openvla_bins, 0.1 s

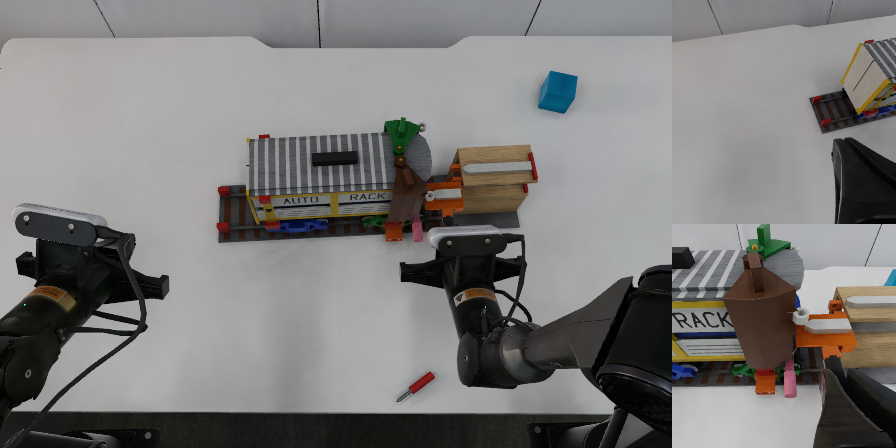R 165 15 778, -4 -61 79, 100 -6 1, 13. L -254 24 654, 14 -45 88, 98 16 -8, 0. Camera 845, -1 -38 -92

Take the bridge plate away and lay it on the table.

128 129 127 128 128 128 0 129 126 128 127 128 129 0
